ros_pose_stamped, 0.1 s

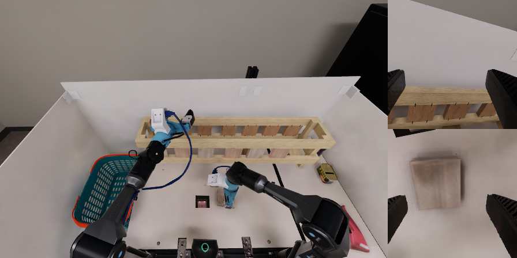R 258 -80 234, 12 -1 -99, 97 -19 12, 94. L 469 140 539, 95 -30 -10, -26 -93 27, 94. Camera -49 71 1009, 67 1 -74, -1 -100 -2
right_pose: {position: {x: 0.2577, y: -0.0801, z: 0.2338}, orientation: {x: 0.770, y: 0.635, z: 0.043, w: 0.045}}
right_gripper: {position: 0.0936}
left_pose: {position: {x: 0.4686, y: 0.1401, z: 0.5386}, orientation: {x: 0.743, y: -0.009, z: 0.642, w: 0.191}}
left_gripper: {position: 0.0940}

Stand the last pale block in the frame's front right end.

right_pose: {position: {x: 0.2526, y: -0.0813, z: 0.2269}, orientation: {x: 0.768, y: 0.639, z: 0.015, w: 0.045}}
right_gripper: {position: 0.0947}
left_pose: {position: {x: 0.4687, y: 0.1402, z: 0.5384}, orientation: {x: 0.743, y: -0.009, z: 0.642, w: 0.191}}
left_gripper: {position: 0.0948}
